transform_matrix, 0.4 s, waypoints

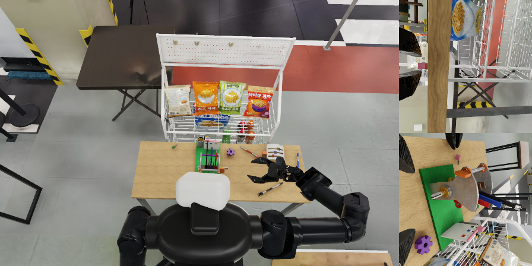R 368 -252 146, 32 83 -46, 93 -36 1, 80. L 270 67 21, 93 21 -29, -22 97 -1, 25. Camera -112 20 1347, 50 -1 -86, 0 -100 1
right matrix: 0.155 0.934 0.322 0.368 0.437 -0.357 0.826 -0.252 0.886 0.013 -0.463 0.146; gripper: 0.080
left matrix: -0.285 -0.222 0.933 0.270 -0.076 0.975 0.209 0.067 -0.956 -0.011 -0.294 0.021; gripper: 0.025

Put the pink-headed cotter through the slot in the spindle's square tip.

right matrix: 0.155 0.934 0.322 0.368 0.437 -0.357 0.825 -0.252 0.886 0.013 -0.464 0.146
left matrix: -0.281 -0.226 0.933 0.304 -0.075 0.974 0.214 0.077 -0.957 -0.010 -0.290 0.013; gripper: 0.026
